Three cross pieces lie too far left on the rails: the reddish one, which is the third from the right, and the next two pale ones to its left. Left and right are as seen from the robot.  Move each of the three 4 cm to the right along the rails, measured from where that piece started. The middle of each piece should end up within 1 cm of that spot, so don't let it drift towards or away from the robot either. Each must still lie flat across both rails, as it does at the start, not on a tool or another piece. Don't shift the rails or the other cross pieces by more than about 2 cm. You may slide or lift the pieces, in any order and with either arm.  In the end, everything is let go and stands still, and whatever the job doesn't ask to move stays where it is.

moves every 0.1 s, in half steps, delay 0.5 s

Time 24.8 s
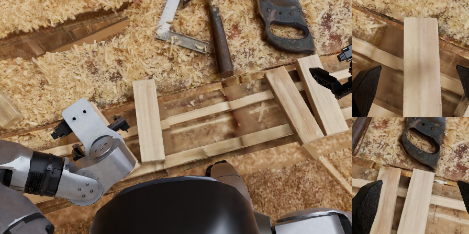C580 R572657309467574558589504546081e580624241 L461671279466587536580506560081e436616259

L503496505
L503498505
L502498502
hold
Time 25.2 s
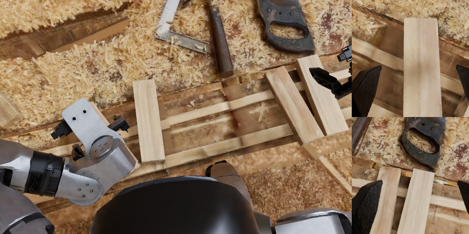C580 R572657309467574558589504546081e580624241 L461671279466587536580506560081e436616259

hold
hold
L500524498
L502544498
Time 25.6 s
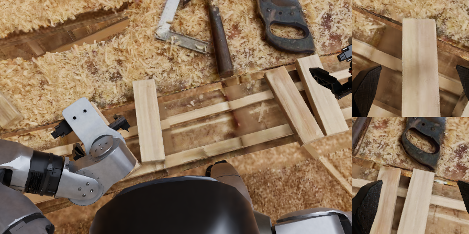C580 R572657309467574558589504546081e580624241 L461671279467587536580506560081e436617259

L500542500
L497536504504500501492
L500532502504500501492e500528484
L500526502e499526482
L501516506502500500493
L500512510504502501494
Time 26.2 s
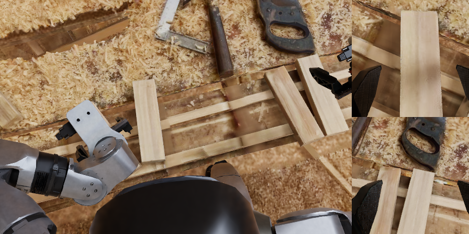C580 R572657309467574558589504546081e580624241 L462675279467588535580506560081e437619259

L501510504502500500460
L500506502500500500461
L500502502500500500475
L500502502500500500482
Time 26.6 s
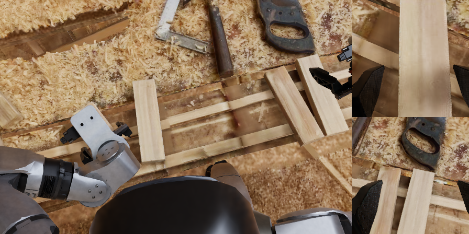C580 R572657309467574558589504546081e580624241 L461681278466587535580507560073e438623257

L500502502500500500482
L500502502500500500482
L500494500
L500488500
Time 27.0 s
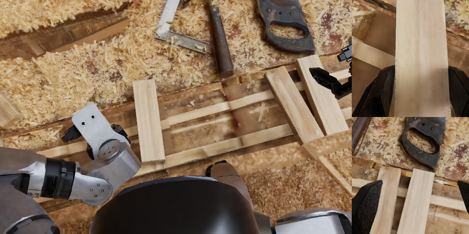C580 R572657309467574558589504546081e580624241 L461682279466587536580506560049e438624256

L504488499
L509492497e497508491
L508494499e498512490
L510496500
L510494501504502499490
L509498497
L507500497
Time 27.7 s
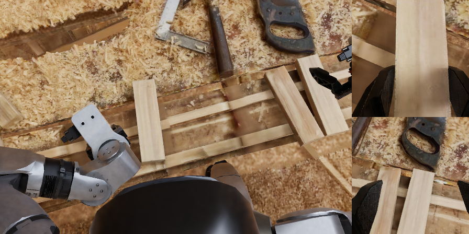C580 R572657309467574558589504546081e580624241 L462681278466587535580507560049e438624256

L503500496
hold
hold
hold
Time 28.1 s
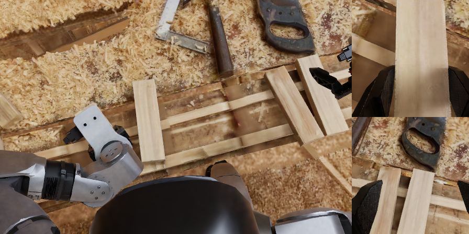C580 R572657309467574558589504546081e580624241 L463680278467587537580506560049e438625255

hold
hold
hold
hold
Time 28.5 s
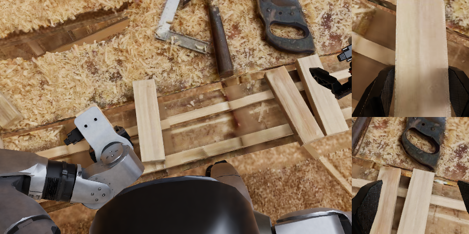C580 R572657309467574558589504546081e580624241 L463680277467587537580506560049e438625256

L502506498
L503510494
L501512496
L496512497
L496508499500500500522
L496506497500500500522
L496504497498500502516
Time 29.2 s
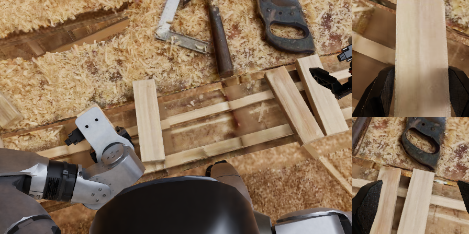C580 R572657309467574558589504546081e580624241 L464680277467587537580505559049e439626256

L496504497
L496504497
L496504497
L496504497
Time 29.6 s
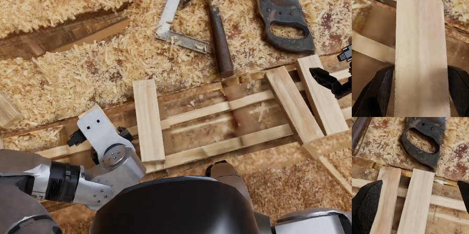C580 R572657309467574558589504546081e580624241 L464681277467587537581505559060e439627256

L494472499498498500513
L494440501500498500513
L486442496500510500507e502422543
L472468484498520502500
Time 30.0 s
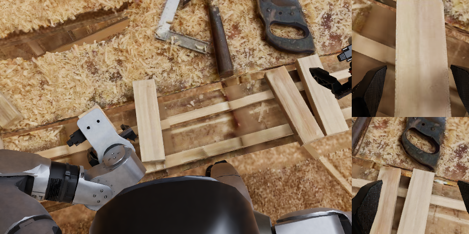C580 R572657309467574558589504546081e580624241 L464682277467587537581505559069e439625257

L468482485500528502500
L480478499506536501500
L481474503508540499500
L479472505508542499500e445448425
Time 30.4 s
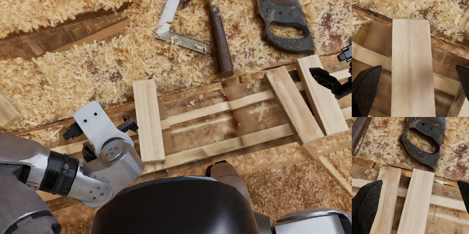C580 R572657309467574558589504546081e580624241 L464672281469585543583502556081e439618260

L480474501508544499500e447448407
L485474504510546500500
L491470507510548500500
L484474502508546501500
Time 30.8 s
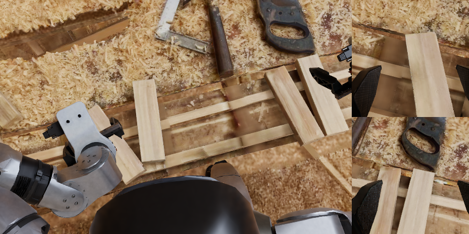C580 R572657309467574558589504546081e580624241 L458668280474584548589502545081e433608257

L480480497504546501500
L476484496504544503500
L485496494500530502500
L495506493495516503500
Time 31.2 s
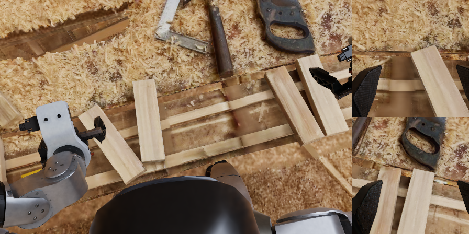C580 R572657309467574558589504546081e580624241 L452661283489578561598499520081e425598240

L500504500498506502500
L496500501
L495500503
L495500503
